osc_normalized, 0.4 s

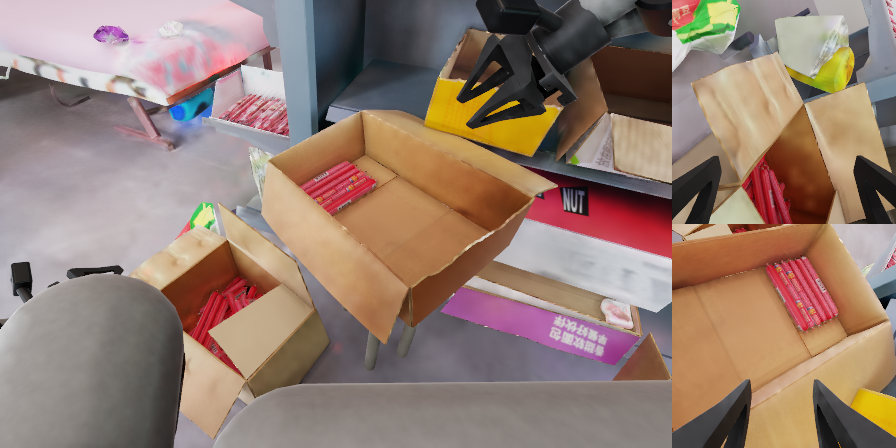R 452 -113 665, 19 60 -78, 93 13 33, 39. L 417 480 338, 86 -38 -33, 8 -55 83, 85. Base. Camera 64 58 864, 69 0 -72, -1 -100 0

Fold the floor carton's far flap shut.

[0.000, 0.000, 0.000, 0.000, 0.000, 0.000, 0.10, 0.120, 0.022, -0.292, -0.104, 0.021, 0.095, -0.92, 0.000, 0.000, 0.000]
